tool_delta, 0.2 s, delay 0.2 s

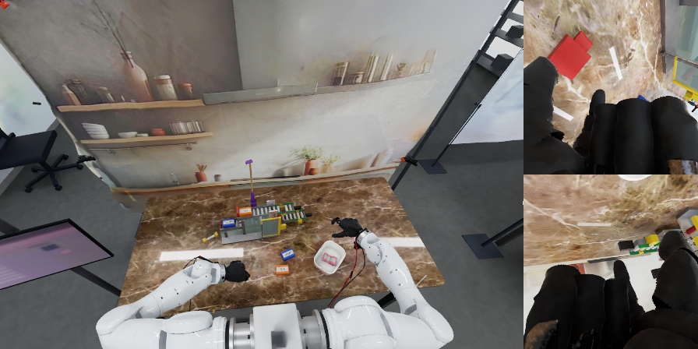R 354 1092 573, -81 58 10, -12 0 -99, 51, tips -7 -107 213, 5 -178 200, -24 -127 100, -12 -129 91, 9 -120 82. L -142 1175 394, -7 96 26, 96 -1 30, 53, tips -40 110 206, -24 172 201, -28 125 101, -16 122 93, 2 118 86. Camera 1237, -2 75 66, 100 2 0

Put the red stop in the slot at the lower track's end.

R500500500500500500503t500500500i500500500 L494501509501499501503
